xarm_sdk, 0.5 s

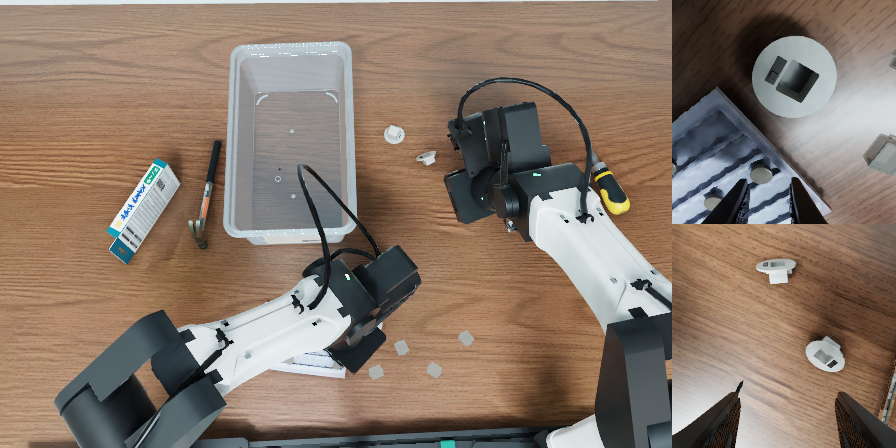R 381 -156 96, 42 18 -89, 38 -92 0, 46. L 171 24 35, -1 1 -100, -68 -73 0, 20. Camera 24 4 926, 34 3 -94, 0 -100 -3
right.set_servo_cartesian([381.1, -156.1, 96.1, -179.7, -27.5, 22.3])
right.set_gripper_position(391)
left.set_servo_cartesian([170.9, 23.6, 34.5, 179.9, 0.9, -42.9])
left.set_gripper_position(170)

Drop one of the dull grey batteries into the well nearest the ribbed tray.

right.set_servo_cartesian([382.4, -157.1, 92.2, -179.5, -27.1, 22.0])
right.set_gripper_position(401)
left.set_servo_cartesian([170.7, 26.1, 31.5, 179.9, 1.3, -42.9])
left.set_gripper_position(167)
